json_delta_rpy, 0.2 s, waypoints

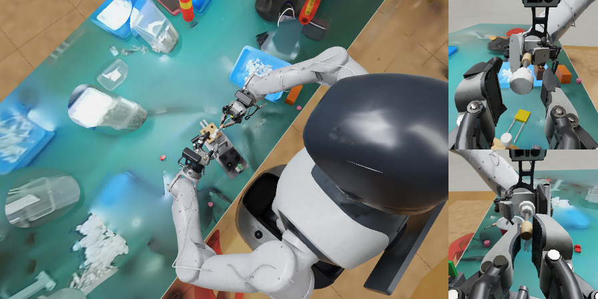R 397 -24 250, -2 98 21, 100 2 0, 10. L 395 37 247, 13 -95 27, -99 -13 2, 35. Camera 215 203 1179, 12 -16 -98, -77 -63 1

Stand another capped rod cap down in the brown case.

{"right": {"position": {"x": 0.8, "y": -2.7, "z": -0.7}, "rotation": {"roll": -0.1, "pitch": 0.0, "yaw": -0.1}, "grip": 0.00}, "left": {"position": {"x": 1.3, "y": 4.7, "z": -1.1}, "rotation": {"roll": 0.1, "pitch": 0.1, "yaw": 0.2}, "grip": 0.30}}
